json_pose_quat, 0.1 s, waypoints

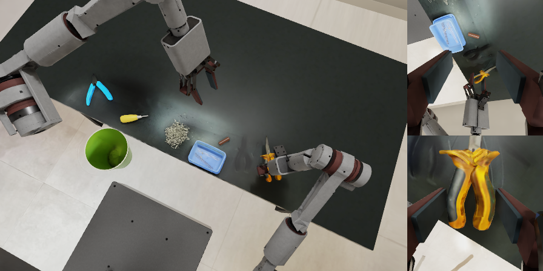R 502 -334 63, 6 5 -100, 59 -81 -1, 55. L 569 -76 248, -12 -35 -93, 96 -29 -1, 50. Camera 310 -190 831, 25 12 -96, 42 -91 0
{"right": {"position": [0.502, -0.334, 0.063], "rotation": [0.015, -0.950, -0.311, -0.036], "gripper": 0.055}, "left": {"position": [0.569, -0.076, 0.248], "rotation": [0.108, 0.790, 0.584, -0.154], "gripper": 0.050}}

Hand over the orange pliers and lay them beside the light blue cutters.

{"right": {"position": [0.521, -0.267, 0.119], "rotation": [0.019, -0.895, -0.444, -0.039], "gripper": 0.014}, "left": {"rotation": [0.109, 0.789, 0.585, -0.155], "gripper": 0.052}}
